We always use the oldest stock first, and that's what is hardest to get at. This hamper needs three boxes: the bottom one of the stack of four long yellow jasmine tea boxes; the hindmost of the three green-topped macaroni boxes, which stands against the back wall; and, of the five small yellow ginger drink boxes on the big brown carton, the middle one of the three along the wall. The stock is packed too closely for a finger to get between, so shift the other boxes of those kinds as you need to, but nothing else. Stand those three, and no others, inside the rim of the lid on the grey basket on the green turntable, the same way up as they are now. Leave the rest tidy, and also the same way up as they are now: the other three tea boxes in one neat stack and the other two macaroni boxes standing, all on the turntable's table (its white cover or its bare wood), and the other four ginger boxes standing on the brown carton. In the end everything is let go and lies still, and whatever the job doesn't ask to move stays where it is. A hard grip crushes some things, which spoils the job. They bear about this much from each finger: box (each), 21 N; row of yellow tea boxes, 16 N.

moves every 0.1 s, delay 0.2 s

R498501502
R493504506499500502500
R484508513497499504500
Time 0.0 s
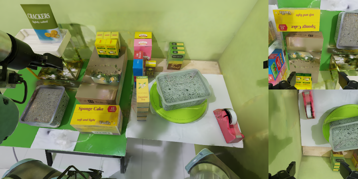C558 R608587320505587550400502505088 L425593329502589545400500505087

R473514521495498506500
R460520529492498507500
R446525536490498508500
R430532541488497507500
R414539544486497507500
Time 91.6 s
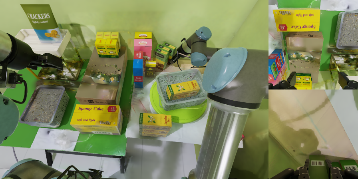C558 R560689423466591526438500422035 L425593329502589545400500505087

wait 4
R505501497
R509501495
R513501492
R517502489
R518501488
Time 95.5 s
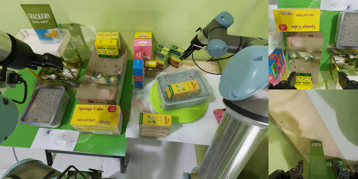C558 R574668415469592524440500420060 L425593329502589545400500505087

R493483506
R489485509
R487487512
R485489513
R484491513
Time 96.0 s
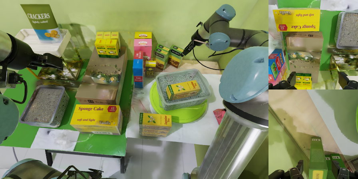C558 R573661416470593523440500420060 L425593329502589545400500505087

R484491513
R484491513
R484491513
R484491513
R488494510
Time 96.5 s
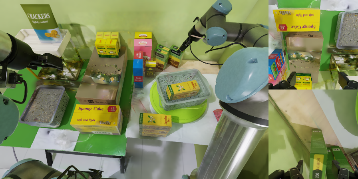C558 R568657420470593523440500420060 L425593329502589545400500505087

R492497507
R495500504
R498502502
R499502500
R500502499
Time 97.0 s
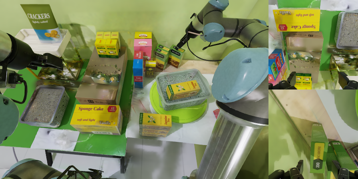C558 R565655423470593522440500420060 L425593329502589545400500505087

R501502499
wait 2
R499505499500502500500
R497510499500504500500
R497513500500504500500
R497516500500504500500
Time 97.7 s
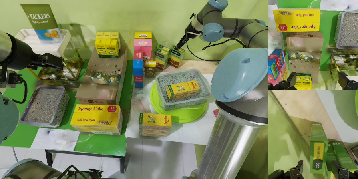C558 R564656423470593522440499420060 L425593329502589545400500505087

R497517500
R498518500
R499518500
R499519500
R499516501
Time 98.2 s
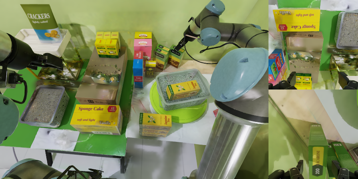C558 R564660423470593523437499422060 L425593329502589545400500505087

R499513501
R499509501
R499506500
R500503500500500500473
R500502500500500500473
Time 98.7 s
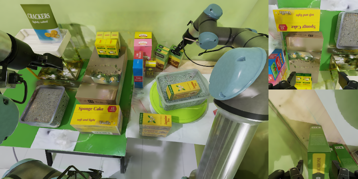C558 R564665423470593523437499422060 L425593329502589545400500505087

R500501500500500500473
hold
R500500500501500500480
hold
hold
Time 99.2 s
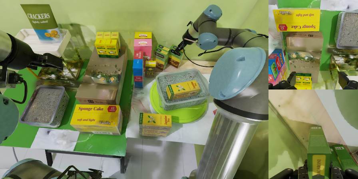C558 R564666423470593523437499422036 L425593329502589545400500505087

hold
hold
R500498500
R500498501
R500498501
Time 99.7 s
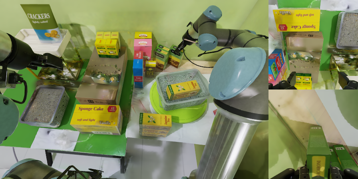C558 R564666423470593524437500422033 L425593329502589545400500505087

hold
R500493501
R500487501
R500481500
R500482500
R500481501499501500500
R500480502499502500500
R500478502499504500500
R500477503500504499500
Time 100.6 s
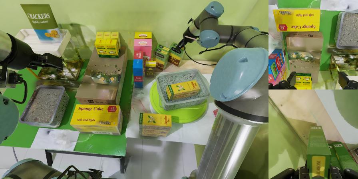C558 R564661423470592524437500423033 L425593329502589545400500505087

R500476503500505499500
R499476503500505499500
R499476503500505500500
R499477503500505500500
R499477503500505500500
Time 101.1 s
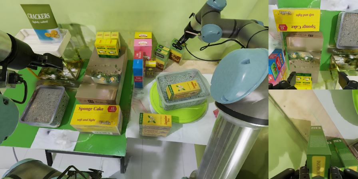C558 R564654424472593525433500425033 L425593329502589545400500505087

R500477503500505500500
R500477503500505500500
R500476503500506500500
R499476503500506500500
R499476503500506500500
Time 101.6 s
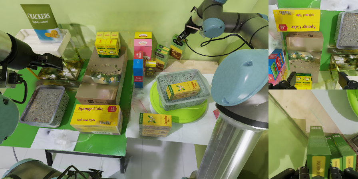C558 R564647425473593526429500429033 L425593329502589545400500505087

R499476503500505500500
R499477502500505500500
R500483502500503500500
R500489501
R500494501
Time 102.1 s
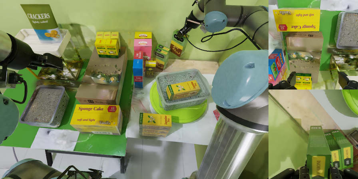C558 R564640425475593528425500433033 L425593329502589545400500505087

R499497500
hold
hold
hold
hold
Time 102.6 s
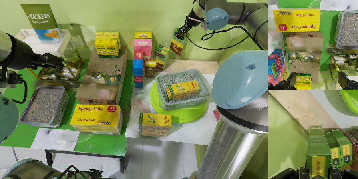C558 R564638426475593528425500434033 L425593329502589545400500505087

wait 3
R502497496500501500500
R507488484500504500500
R513475465499508500500
R521463441499513500500
R526453418499518500500
R529450396499522500500
R529452379500525500500
R522466402500520500500
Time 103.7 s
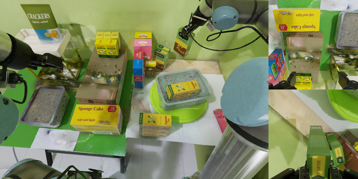C558 R568629413478593530419500442033 L425593329502589545400500505087

R519474395500521500500
R515483392500521501500
R513490387501522501500
R511498389501521501500
R508504403501519501500
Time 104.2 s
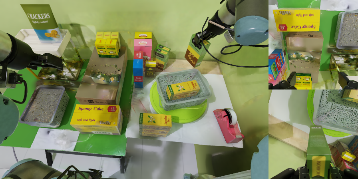C558 R575617381485593534408499462033 L425593329502589545400500505087

R505507426501514500500
R503507452500510500500
R502506472500506500500
R501504486500503500500
R501503493
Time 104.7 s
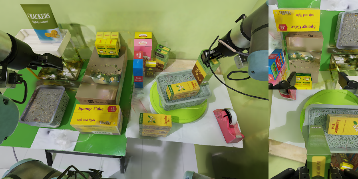C558 R577617354491592537402499479033 L425593329502589545400500505087

R501502497
R501502498
R501502499
hold
hold
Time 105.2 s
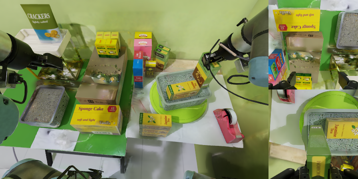C558 R577618352492592538402499480033 L425593329502589545400500505087

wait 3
R500504499
R500509498501500501500
R500512498
R500514498
R500514499
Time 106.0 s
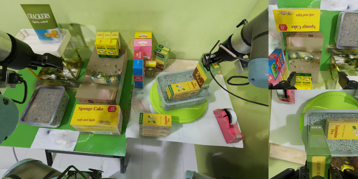C558 R577619351492592538402499481033 L425593329502589545400500505087

R500514499
R500512500
R500510500
R500508500
R500506500
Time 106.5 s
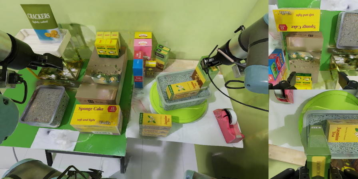C558 R577623351491592539402499481033 L425593329502589545400500505087

R500505500500500500524
R500504500500500500524
R500503500500500500524
R500502500500500500524
R500495500500500500517
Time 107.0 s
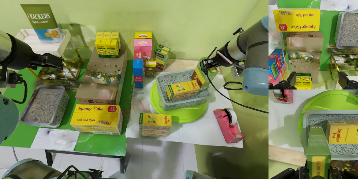C558 R577624351491592539402499481037 L425593329502589545400500505087

R500489500
R500483500
R500477500
R500475500
R500476500
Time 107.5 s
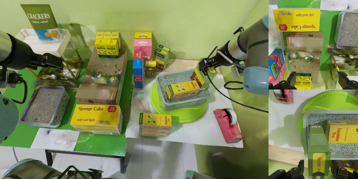C558 R577623351491592538402499480057 L425593329502589545400500505087

R503476498
R506477497
R509478495
R511478494
R513478493
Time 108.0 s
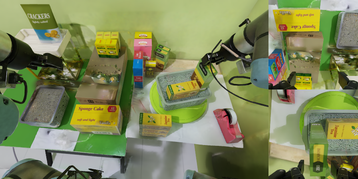C558 R578617351491592538402499480057 L425593329502589545400500505087

R513478493
R514478493
R510482494
R510482494
R510482494
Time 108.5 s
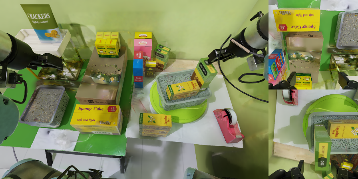C558 R582611349491592538402499480057 L425593329502589545400500505087

R512481494
R513480493
R513479493
R513478493
R513478493
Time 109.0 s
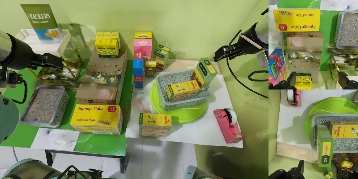C558 R585606347491592538402499480057 L425593329502589545400500505087

R510483494
R510483494
R510482494
R511481493
R512479493
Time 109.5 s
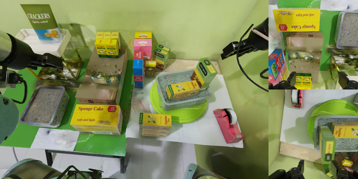C558 R589601345491592538402499480057 L425593329502589545400500505087

R513479493
R513478493
R513478493
R510483494
R507488496
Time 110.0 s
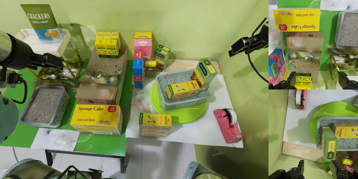C558 R592595343491592538402499480057 L425593329502589545400500505087

R504492497
R502495498
R501496499
R500497499
hold
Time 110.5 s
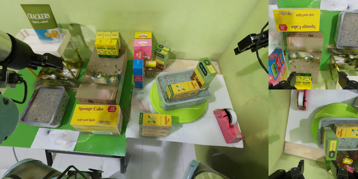C558 R594592342491592539402499480057 L425593329502589545400500505087

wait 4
L501501502
L503502509501503501500
L507505520502507503500
L511509533503511505500
L515514546505516508500
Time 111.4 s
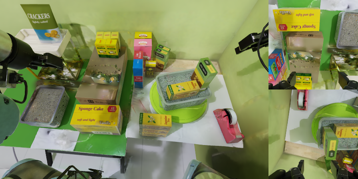C558 R594591342491592539402499481057 L426593330503589545400500506087

L519519559506520510500
L522524569508524513500
L524530578509527515500
L526537584510530517500
L527544587511532519500
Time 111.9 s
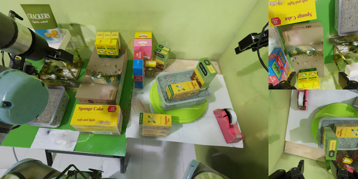C558 R594591342491592539402499481057 L430597345503587549403491523087

L527550589512534521500
L526557587513535523500
L525562584513536525500
L523566580513536526500
L520570573513535527500
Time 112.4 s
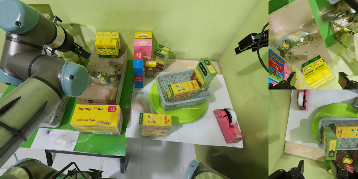C558 R594591342491592539402499481057 L439610371504582558420468551087

L518572566513534528500
L515572558513532528500
L512571550513530527500
L509569542513528526500
L507565534512526525500
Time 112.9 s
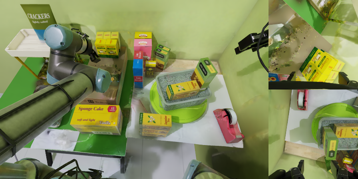C558 R594591342491592539402499481057 L445633395505574568459440569087

L505559527511523523500
L502553521509520521500
L501545515508517518500
L500536511506513515500
L500526507504510511500
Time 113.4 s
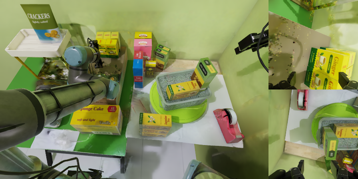C558 R594591342491592539402499480057 L447649403506567574490427567087

L499517504503506507500
L499510502502503504500
L499506501
L499503500
hold
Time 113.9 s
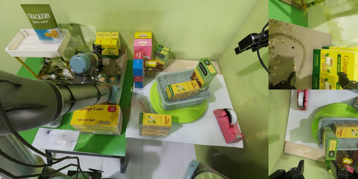C558 R594591342491592539402499480057 L447657406506564576504423564087

hold
hold
hold
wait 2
L501503504499500500460
L501507508499500500460
